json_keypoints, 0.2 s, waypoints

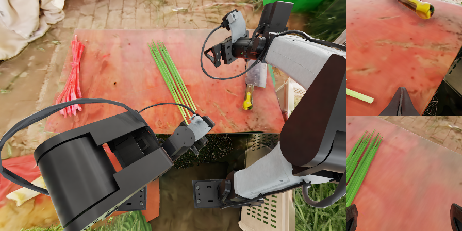R 476 -180 133, 66 46 -60, 57 -82 0, 97. L 218 -127 21, 56 -72 -41, -78 -62 2, 0. Camera 56 -2 554, 36 -3 -93, -3 -100 2
{"right": {"points": [396.9, -235.2, 204.8, 442.2, -131.8, 133.4, 509.3, -227.9, 133.1]}, "left": {"points": [151.2, -40.9, 70.9, 210.3, -133.5, 21.6, 226.0, -121.1, 21.1]}}

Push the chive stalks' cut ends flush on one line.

{"right": {"points": [396.9, -235.2, 204.8, 441.9, -131.4, 133.4, 509.6, -228.3, 133.1]}, "left": {"points": [156.9, -44.4, 65.1, 215.5, -137.2, 15.7, 231.3, -124.9, 15.2]}}
